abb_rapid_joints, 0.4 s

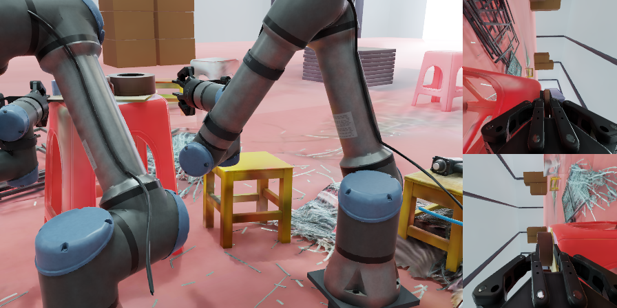R joints -41 -109 -127 56 53 90, 596 -30 539, 98 21 0, -1 0 -100, 30. L joints -59 -123 -112 55 48 -91, 720 330 507, 98 -20 1, -1 0 100, 9. Camera -659 247 730, 90 -32 -29, -33 -94 0
T_ROB_R: MoveAbsJ [-41.4,-109.3,-127.1,56.1,53.5,89.5], vmax, fine, tool0;
T_ROB_R: g_MoveTo 30.1;
T_ROB_L: MoveAbsJ [-59.5,-122.5,-112.0,55.0,47.7,-90.9], vmax, fine, tool0;
T_ROB_L: g_MoveTo 9.1;

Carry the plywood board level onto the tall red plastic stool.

T_ROB_R: MoveAbsJ [-41.5,-108.6,-127.4,55.2,53.6,89.5], vmax, fine, tool0;
T_ROB_R: g_MoveTo 30.3;
T_ROB_L: MoveAbsJ [-59.6,-123.0,-111.2,54.5,48.0,-90.8], vmax, fine, tool0;
T_ROB_L: g_MoveTo 0.0;
